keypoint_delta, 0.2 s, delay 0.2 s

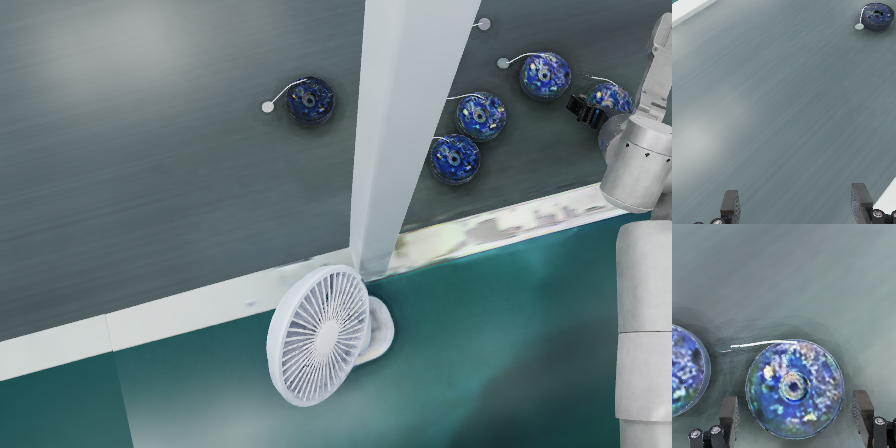R 355 1024 375, 18 83 53, 94 0 -33, 71. L -392 844 133, 37 58 72, 88 1 -47, 71. Camera 1054, 0 98 22, 100 0 0

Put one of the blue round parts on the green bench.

R502507506499500501499501501
